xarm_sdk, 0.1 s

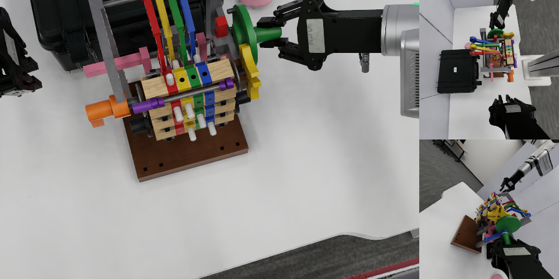R 434 -100 213, 44 82 -37, 64 -1 77, 20. L 420 182 284, 2 -17 -99, -100 0 -2, 18. Camera 110 69 822, 32 -9 -94, -27 -96 0
right.set_servo_cartesian([434.5, -100.2, 213.4, 115.6, -31.9, 137.4])
right.set_gripper_position(279)
left.set_servo_cartesian([419.6, 182.4, 284.1, -178.8, -9.7, -89.9])
left.set_gripper_position(246)

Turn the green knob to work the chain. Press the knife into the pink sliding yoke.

right.set_servo_cartesian([432.3, -100.2, 213.4, 115.6, -31.8, 137.4])
right.set_gripper_position(100)
left.set_servo_cartesian([419.4, 182.4, 284.1, -178.7, -9.7, -89.9])
left.set_gripper_position(230)
